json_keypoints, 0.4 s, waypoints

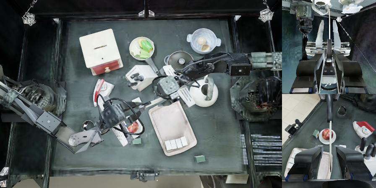R -48 -30 224, -35 63 -70, 87 49 0, 23. L -81 30 292, 48 -81 -34, 86 51 0, 10. Camera -196 25 925, 24 1 -97, -1 -100 -1
{"right": {"points": [-6.3, -105.3, 307.4, -67.0, -40.4, 224.0, -29.9, -19.6, 224.0]}, "left": {"points": [-138.4, 126.7, 333.4, -68.7, 37.1, 292.0, -94.2, 22.1, 292.1]}}

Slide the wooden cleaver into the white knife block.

{"right": {"points": [-1.9, -113.5, 316.0, -64.1, -49.6, 232.5, -24.4, -27.4, 232.4]}, "left": {"points": [-140.9, 127.9, 332.0, -75.6, 35.8, 290.1, -92.8, 25.7, 290.1]}}
